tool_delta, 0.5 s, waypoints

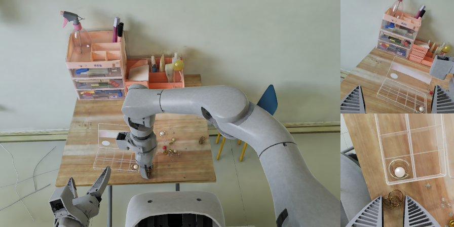R -96 980 563, 1 100 0, 25 0 97, 35. L -264 824 461, -2 35 93, 94 -31 14, 119. Camera 995, -1 75 66, 100 1 0

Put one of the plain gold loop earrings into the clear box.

R502500498500500500491 L500500500500500500499
